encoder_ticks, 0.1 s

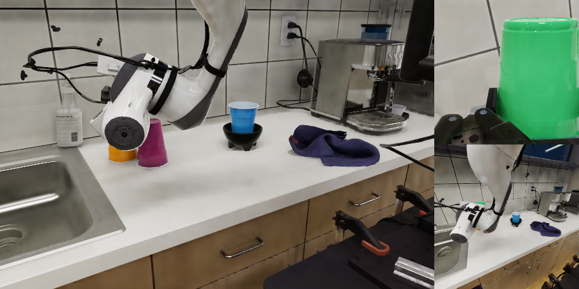R joints 34 49 0 -94 -119 108 -24, 755 273 198, 93 -38 3, -37 -91 -17, 73. Camera -131 572 385, 79 -50 -35, -54 -84 0
2434,2611,2051,981,695,3281,1775,73

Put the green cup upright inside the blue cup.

2419,2508,2050,856,724,3173,2118,73
